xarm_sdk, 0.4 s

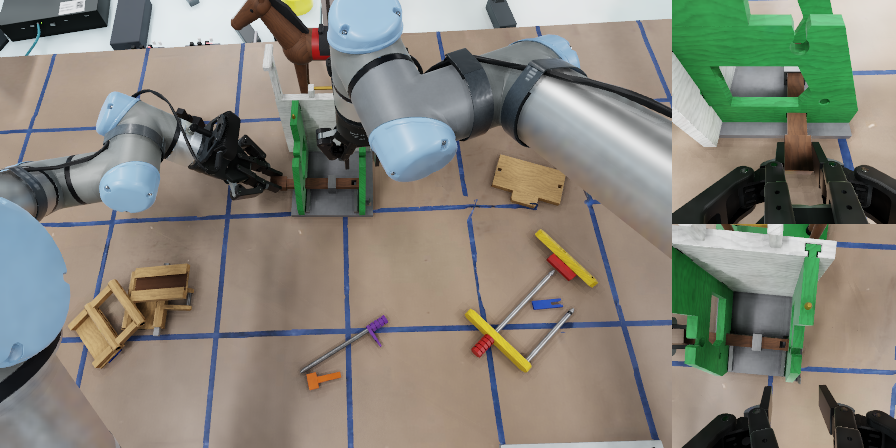R 565 -38 170, 9 1 -100, 6 -100 0, 45. L 608 134 38, -3 -71 -71, -100 3 1, 26. Camera 175 -20 791, 40 4 -91, -2 -100 -5
right.set_servo_cartesian([565.5, -38.1, 170.1, -180.0, -5.1, 3.7])
right.set_gripper_position(434)
left.set_servo_cartesian([607.9, 134.5, 38.5, 179.5, -45.2, -91.4])
left.set_gripper_position(253)

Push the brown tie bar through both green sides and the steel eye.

right.set_servo_cartesian([565.5, -38.1, 169.9, -180.0, -5.1, 3.7])
right.set_gripper_position(439)
left.set_servo_cartesian([607.4, 128.4, 38.6, 179.6, -45.2, -91.5])
left.set_gripper_position(4)
